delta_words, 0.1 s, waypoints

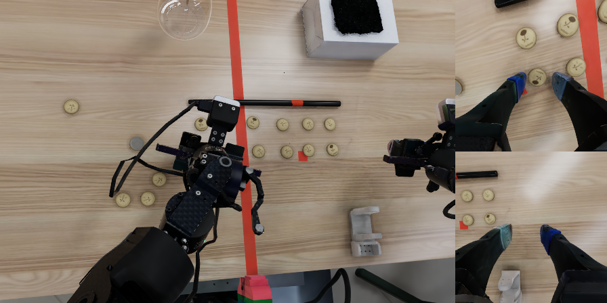R 452 608 166, 0 87 50, 100 0 0, 33. L 121 687 159, 8 91 40, 98 0 -21, 33. Camera 701, 22 95 22, 97 -23 0

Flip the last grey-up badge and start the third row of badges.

R right 0 tipaway 0 L left 8 up 16 near 1 tipaway 0 close 1
